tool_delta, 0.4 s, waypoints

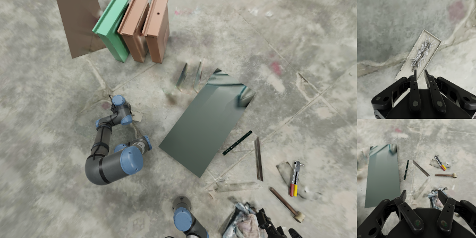R 392 674 -295, 35 89 31, 70 -2 -72, 87. L -417 1157 308, -10 99 2, -31 -5 95, 24. Camera 1230, 0 98 20, 100 0 0

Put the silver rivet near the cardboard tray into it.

R500500500 L424566526507490470499
